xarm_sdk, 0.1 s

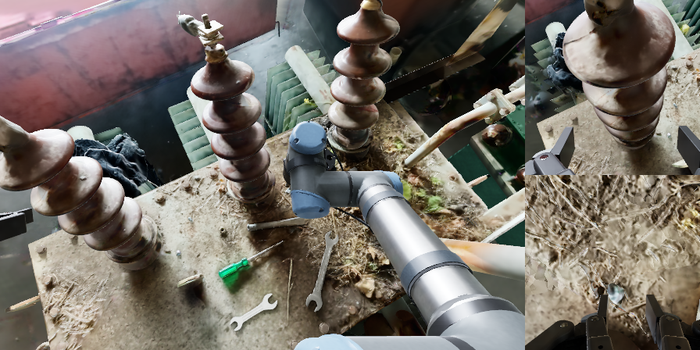R 545 -160 45, 0 -1 -100, -97 -26 1, 35. L 374 345 433, 49 2 -87, 1 -100 -2, 87. Camera 250 -44 857, 39 -3 -92, -4 -100 2
right.set_servo_cartesian([544.5, -159.8, 45.1, 179.6, -0.2, -75.2])
right.set_gripper_position(336)
left.set_servo_cartesian([373.6, 344.7, 432.5, -178.8, -29.1, -0.1])
left.set_gripper_position(848)

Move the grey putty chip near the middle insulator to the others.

right.set_servo_cartesian([548.7, -160.8, 43.2, 179.7, -0.2, -74.5])
right.set_gripper_position(341)
